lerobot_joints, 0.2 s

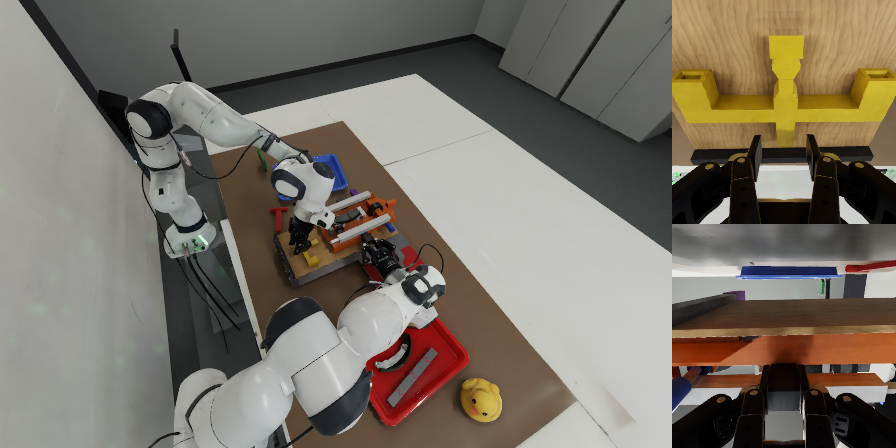R joints -9 38 19 -105 87 100 38, 591 -61 124, -6 100 1, -100 -6 1, 25. L joints -10 10 -38 -114 -9 108 -41, 340 24 111, -39 -2 -92, 1 -100 1, 43. Camera 245 -528 951, 26 55 -79, 90 -43 0
{"right_j1.pos": -9.0, "right_j2.pos": 37.5, "right_j3.pos": 19.0, "right_j4.pos": -104.9, "right_j5.pos": 86.6, "right_j6.pos": 100.4, "right_j7.pos": 38.4, "right_grip.pos": 29, "left_j1.pos": -10.5, "left_j2.pos": 10.3, "left_j3.pos": -37.8, "left_j4.pos": -113.8, "left_j5.pos": -9.5, "left_j6.pos": 108.0, "left_j7.pos": -41.1, "left_grip.pos": 49}

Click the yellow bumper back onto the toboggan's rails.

{"right_j1.pos": -9.0, "right_j2.pos": 37.5, "right_j3.pos": 19.0, "right_j4.pos": -104.9, "right_j5.pos": 86.6, "right_j6.pos": 100.4, "right_j7.pos": 38.4, "right_grip.pos": 0, "left_j1.pos": -11.3, "left_j2.pos": 11.9, "left_j3.pos": -37.7, "left_j4.pos": -113.9, "left_j5.pos": -7.1, "left_j6.pos": 109.5, "left_j7.pos": -41.2, "left_grip.pos": 49}
